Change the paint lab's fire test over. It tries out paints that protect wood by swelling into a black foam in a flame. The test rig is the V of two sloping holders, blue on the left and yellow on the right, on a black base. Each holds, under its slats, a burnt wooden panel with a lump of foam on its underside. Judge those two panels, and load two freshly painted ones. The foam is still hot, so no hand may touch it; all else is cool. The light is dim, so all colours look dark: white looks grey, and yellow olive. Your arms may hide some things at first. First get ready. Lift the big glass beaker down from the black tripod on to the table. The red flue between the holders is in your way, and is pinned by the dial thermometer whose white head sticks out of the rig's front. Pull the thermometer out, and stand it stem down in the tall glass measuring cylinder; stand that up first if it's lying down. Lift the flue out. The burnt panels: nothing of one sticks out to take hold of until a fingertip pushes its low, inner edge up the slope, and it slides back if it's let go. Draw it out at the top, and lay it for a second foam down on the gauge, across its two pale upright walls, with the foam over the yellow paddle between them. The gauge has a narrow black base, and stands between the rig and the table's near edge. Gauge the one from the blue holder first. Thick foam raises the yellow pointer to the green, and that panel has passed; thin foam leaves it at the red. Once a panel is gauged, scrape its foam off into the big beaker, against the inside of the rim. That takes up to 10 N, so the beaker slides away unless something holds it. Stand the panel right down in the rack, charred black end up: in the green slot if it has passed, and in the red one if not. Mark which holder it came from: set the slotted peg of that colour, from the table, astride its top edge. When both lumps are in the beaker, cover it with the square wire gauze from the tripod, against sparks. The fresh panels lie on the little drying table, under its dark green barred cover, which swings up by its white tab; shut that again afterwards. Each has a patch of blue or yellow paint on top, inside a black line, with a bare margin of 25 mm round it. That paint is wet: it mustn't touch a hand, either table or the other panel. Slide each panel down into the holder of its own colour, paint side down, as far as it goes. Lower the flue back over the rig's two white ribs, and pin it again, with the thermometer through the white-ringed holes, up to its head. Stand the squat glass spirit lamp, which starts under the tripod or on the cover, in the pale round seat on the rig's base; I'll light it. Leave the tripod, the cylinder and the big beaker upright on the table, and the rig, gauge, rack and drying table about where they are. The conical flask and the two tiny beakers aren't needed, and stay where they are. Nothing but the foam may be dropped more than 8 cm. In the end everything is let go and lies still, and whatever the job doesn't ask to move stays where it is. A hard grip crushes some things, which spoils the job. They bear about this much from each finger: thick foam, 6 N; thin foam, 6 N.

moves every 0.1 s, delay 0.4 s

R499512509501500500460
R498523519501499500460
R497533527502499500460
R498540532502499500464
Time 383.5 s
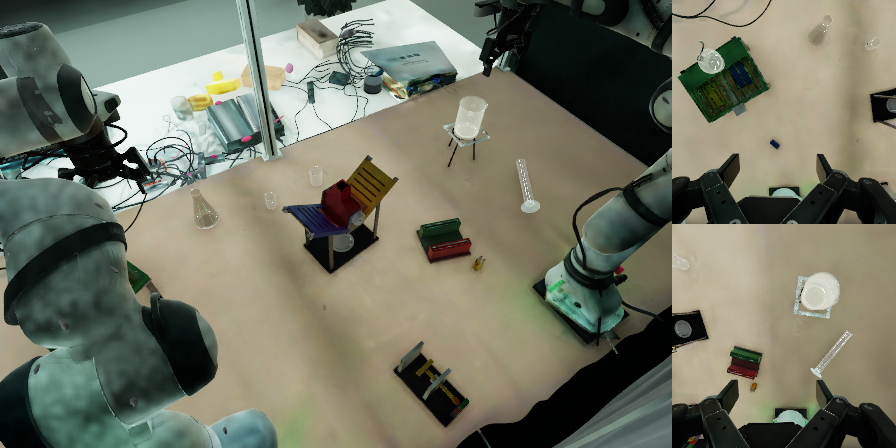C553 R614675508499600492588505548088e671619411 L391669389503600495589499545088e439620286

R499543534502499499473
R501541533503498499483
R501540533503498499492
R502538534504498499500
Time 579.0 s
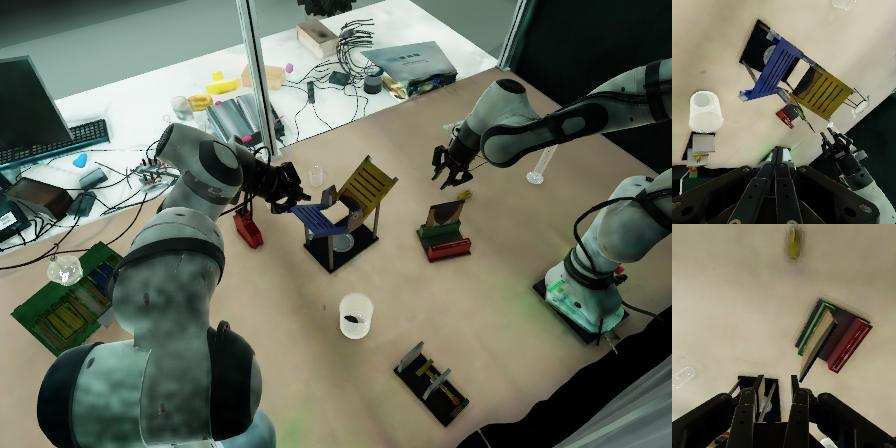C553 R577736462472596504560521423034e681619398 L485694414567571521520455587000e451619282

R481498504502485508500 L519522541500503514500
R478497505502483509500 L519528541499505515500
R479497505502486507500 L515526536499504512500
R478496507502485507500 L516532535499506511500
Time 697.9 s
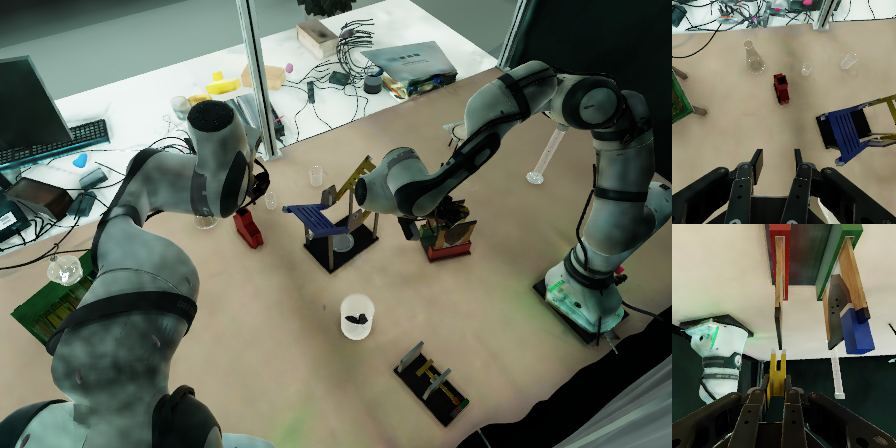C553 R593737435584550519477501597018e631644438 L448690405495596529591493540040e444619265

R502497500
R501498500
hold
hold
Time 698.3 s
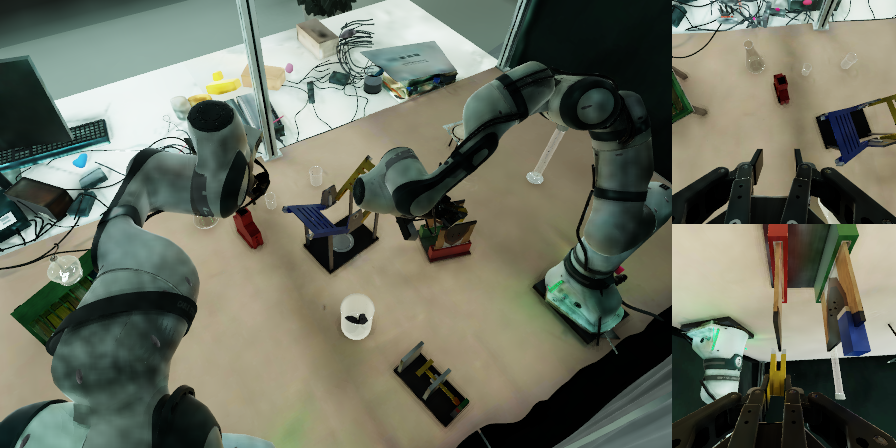C553 R592737435584550519478501597018e630645439 L448690405495596529591493540040e444619265

hold
hold
R501503500
R501505500
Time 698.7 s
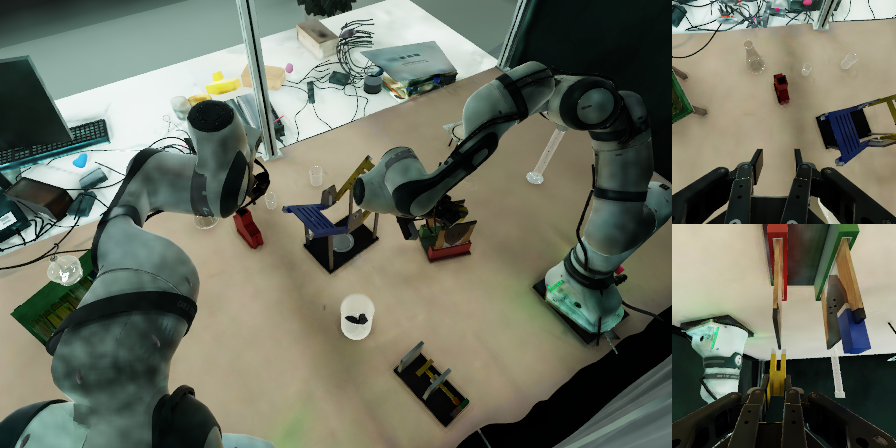C553 R592736435585550519478500597018e630645439 L448690405495596529591493540040e444619265

R501508500
R501510500
R501512500
R501513500
R500514500
R500515500
R500515499
R499516499
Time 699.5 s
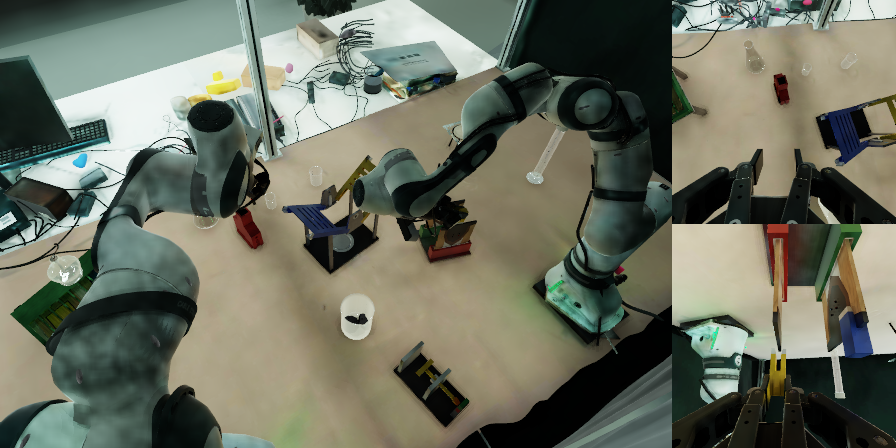C553 R592737435585549519478501597018e629645439 L448690405495596529591493540040e444619265

R499514499
R499511499
R499509499
R499507499
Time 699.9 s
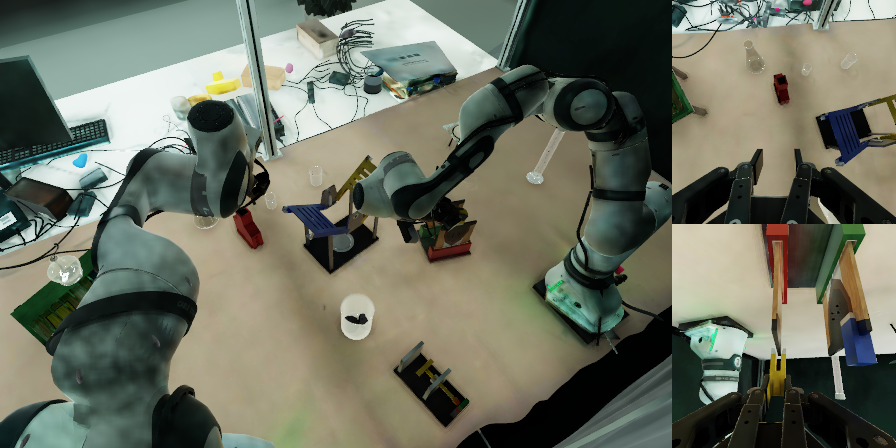C553 R593740435586548519478501597018e628647440 L448690405495596529591493540040e444619265

R500506500
R501504500
R502502500
R502501500
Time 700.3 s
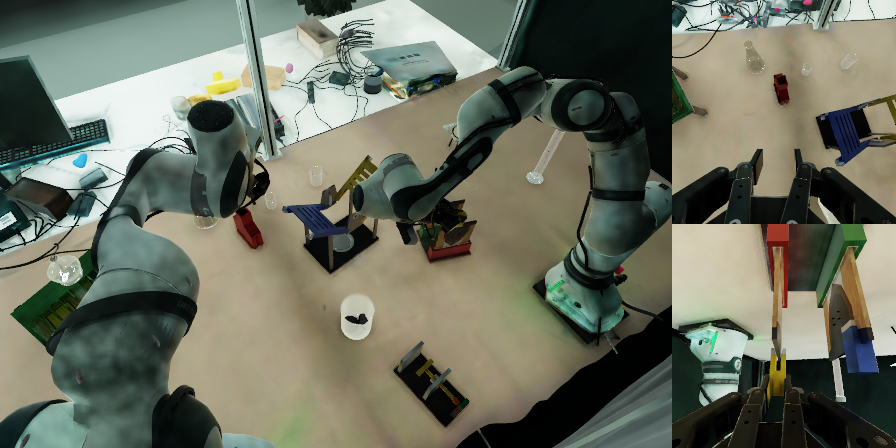C553 R592742435585549519478501597018e628648440 L448690405495596529591493540040e444619265

R502499501
R502499501
R501498501
R501498501
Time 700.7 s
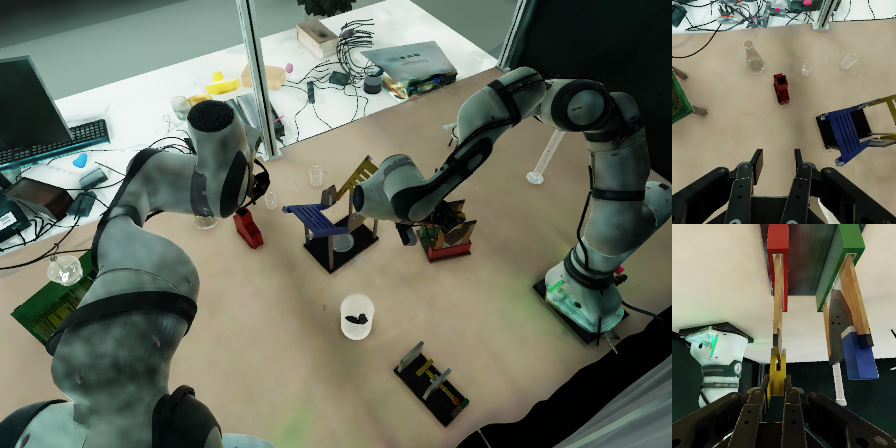C553 R592743435585550519478501597018e628648440 L448690405495596529591493540040e444619265

R501498501
R501498501
R501498501
R501498501
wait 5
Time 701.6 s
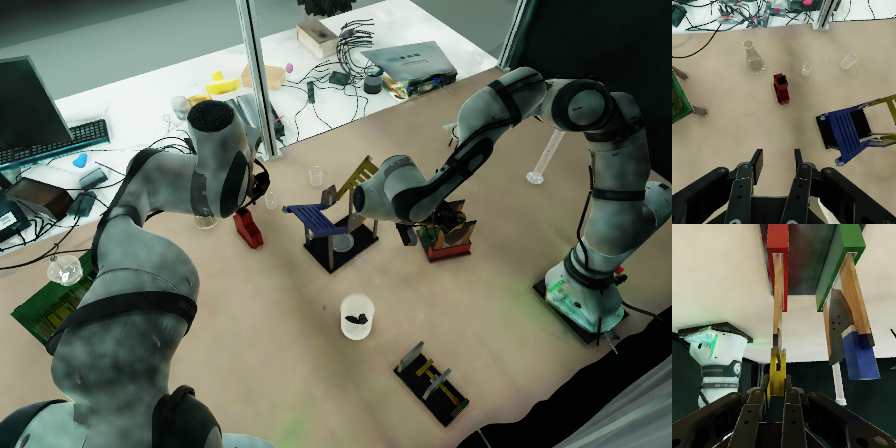C553 R592743435585550519477500597018e628647440 L448690405495596529591493540040e444619265

hold
hold
hold
R499504499
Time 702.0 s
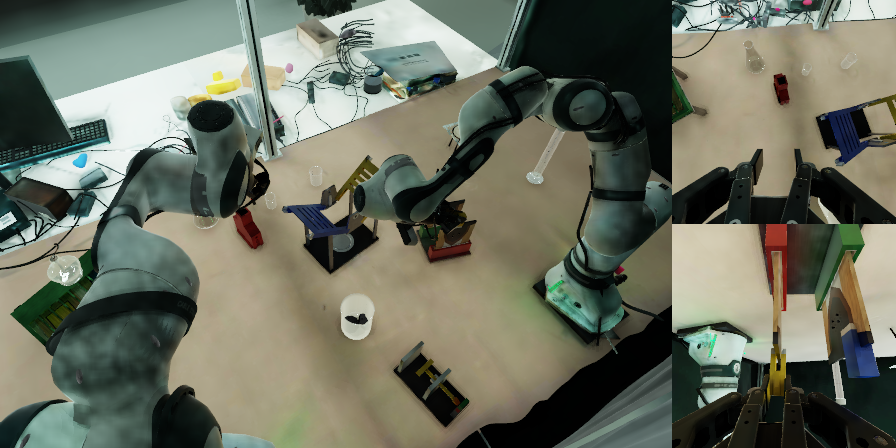C553 R593743435584550520477500597018e628647440 L448690405495596529591493540040e444619265

R499507499
R500510499
R500512500
R499511500
R498512499
R497513499
R497513499
R497511499
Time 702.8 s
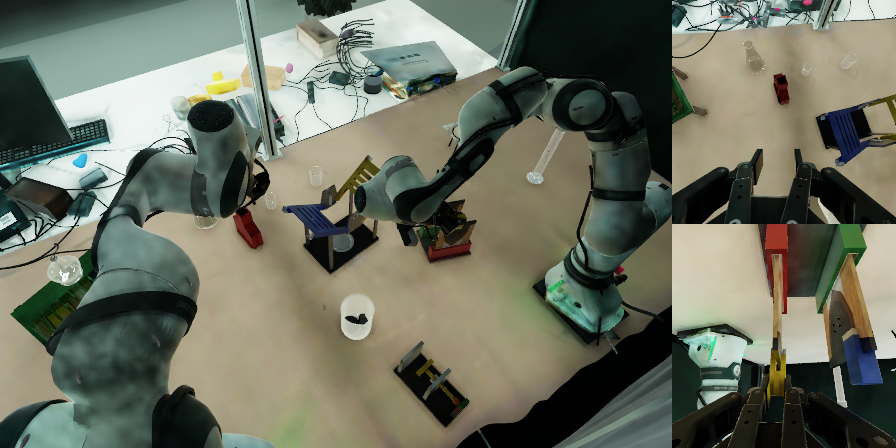C553 R593744435584550519478500597018e628647440 L448690405495596529591493540040e444619265

R497509498
R496507498
R496507498
R496507498
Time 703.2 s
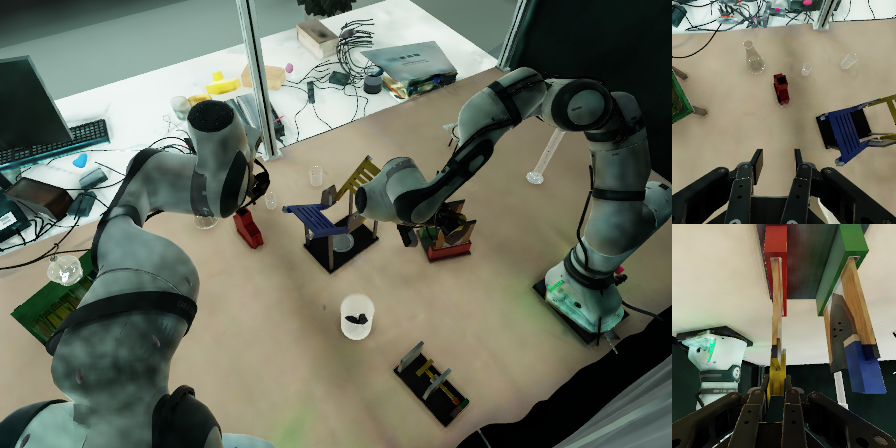C553 R593746435584551519478500598018e628647441 L448690405495596529591493540040e444619265

R496507498
R496507498
R496507499
R496507499
R496507499
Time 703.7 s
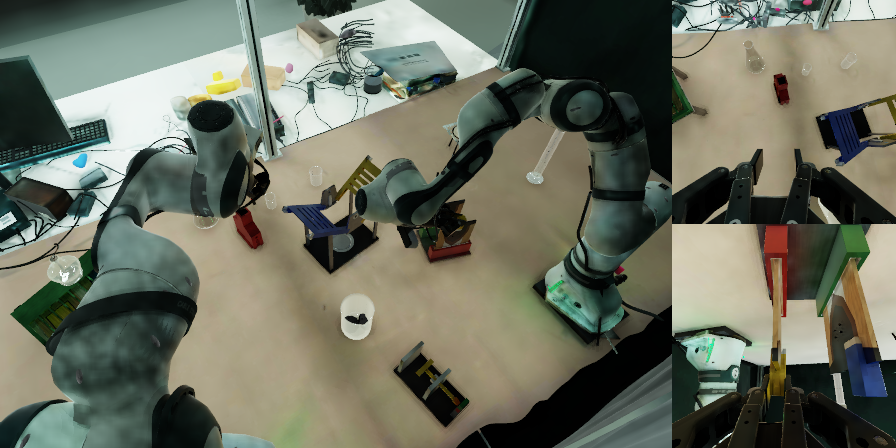C553 R594747435584550520477500597018e628648441 L448690405495596529591493540040e444619265

R496507499
R496507499
R496507499
R496501499
R496496499
R496496499500502500522
R496497499500502500522
R496497499500502500522
R496497499500502500513
R496496499500502500505
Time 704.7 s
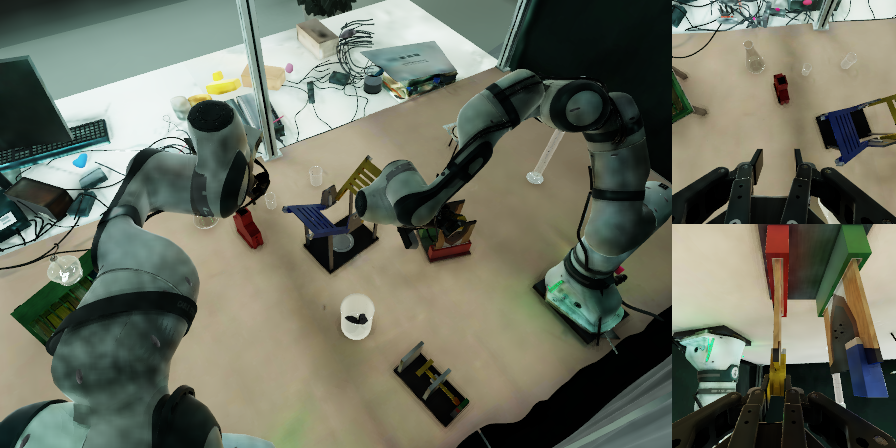C553 R594747435584550520476500597018e628648441 L448690405495596529591493540040e444619265

R496496499
R497496499
R499496499
R501497498
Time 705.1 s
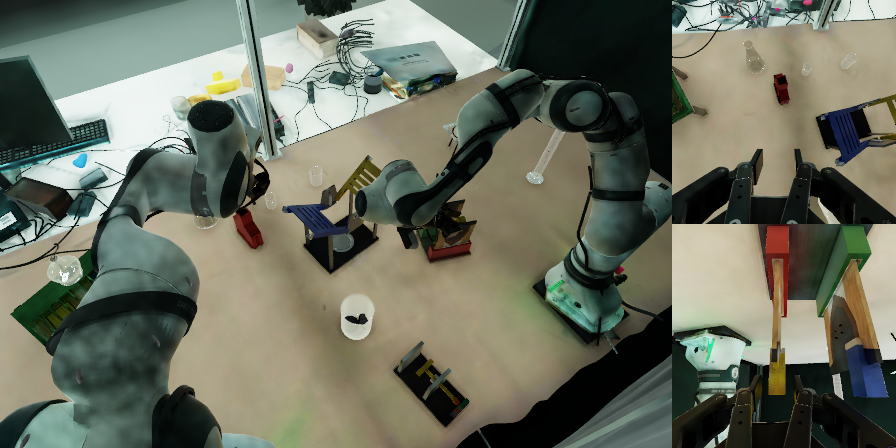C553 R593747435584550520476500597040e627648441 L448690405495596529591493540040e444619265

R502497498
R502497497
R501498497
R501498497
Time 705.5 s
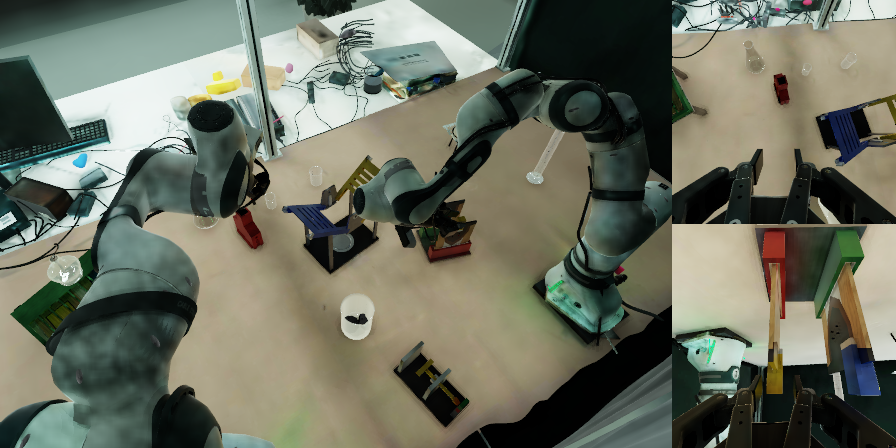C553 R592747435584550519478500597040e627648441 L448690405495596529591493540040e444619265

R501499498
R483488494
R465476489500502501500
R457463483501508504500
